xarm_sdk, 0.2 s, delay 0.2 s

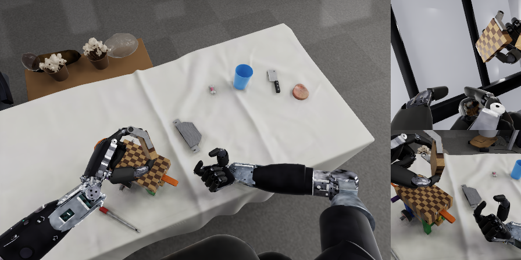R 319 -124 157, 20 32 93, -24 93 -27, 23, tips 27 20 143, 16 65 141, 2 26 75, -14 30 76, -32 34 79. L 378 9 232, 17 -96 -23, 88 4 47, 63, tips -16 4 143, -6 89 137, 6 33 70, 22 35 69, 39 39 70. Camera 125 -7 764, 41 -18 -89, -39 -92 1
right.set_servo_cartesian([318.8, -123.9, 156.9, -16.2, 15.2, 9.9])
right.set_gripper_position(197)
right.move_thumb(27.4, 19.6, 143.0)
right.move_index(16.2, 64.5, 140.9)
right.move_middle(1.8, 26.4, 74.6)
right.move_ring(-14.4, 29.7, 76.1)
right.move_little(-31.7, 33.5, 78.7)
left.set_servo_cartesian([378.2, 8.9, 231.8, 116.3, 58.1, 32.7])
left.set_gripper_position(507)
left.move_thumb(-15.7, 4.2, 142.5)
left.move_index(-6.3, 89.3, 137.5)
left.move_middle(5.7, 33.0, 69.5)
left.move_ring(22.1, 34.6, 68.6)
left.move_little(38.7, 38.8, 69.5)

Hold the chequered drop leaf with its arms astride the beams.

right.set_servo_cartesian([323.0, -129.5, 146.7, -12.4, 17.9, 9.2])
right.set_gripper_position(250)
right.move_index(16.2, 63.6, 140.7)
left.set_servo_cartesian([359.0, -44.4, 223.2, 102.4, 66.2, 24.0])
left.set_gripper_position(132)
left.move_thumb(-15.7, 4.1, 142.5)
left.move_index(-6.3, 89.1, 137.5)
